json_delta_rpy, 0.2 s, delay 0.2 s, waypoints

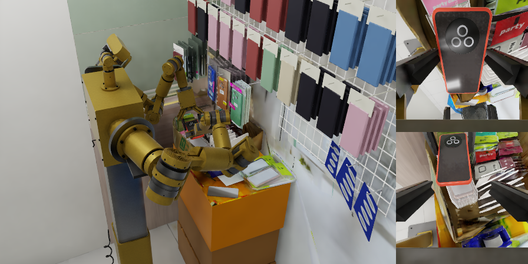R 393 182 160, 20 67 -72, 98 -19 10, 90. L 397 298 137, 15 -17 -97, 97 -15 18, 75. Camera -265 -1390 1348, 31 76 -56, 93 -38 0

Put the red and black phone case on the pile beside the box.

{"right": {"position": {"x": -14.0, "y": 19.5, "z": 5.9}, "rotation": {"roll": 0.9, "pitch": -2.5, "yaw": 2.5}}, "left": {"position": {"x": -0.9, "y": -0.4, "z": -0.9}, "rotation": {"roll": 0.0, "pitch": 0.2, "yaw": -0.1}, "grip": 0.71}}
